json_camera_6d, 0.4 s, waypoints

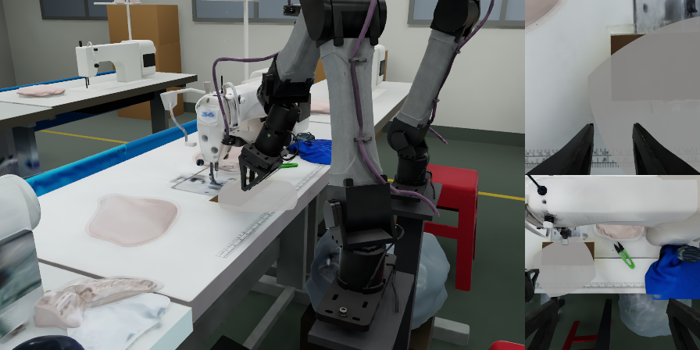R 101 -293 1125, -44 76 48, 42 -30 86, 90. L -26 16 1008, -40 79 47, 45 -28 85, 31. Camera 407, 0 -94 -33
{"right": {"position": [0.101, -0.293, 1.125], "rotation": [-0.794, -0.580, 0.184, 0.418, -0.301, 0.857], "gripper": 0.090}, "left": {"position": [-0.026, 0.016, 1.008], "rotation": [-0.800, -0.548, 0.242, 0.446, -0.275, 0.851], "gripper": 0.031}}

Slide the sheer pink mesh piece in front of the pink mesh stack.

{"right": {"position": [0.101, -0.293, 1.125], "rotation": [-0.794, -0.580, 0.184, 0.418, -0.301, 0.857], "gripper": 0.090}, "left": {"position": [-0.032, 0.010, 1.013], "rotation": [-0.798, -0.568, 0.200, 0.421, -0.289, 0.860], "gripper": 0.030}}
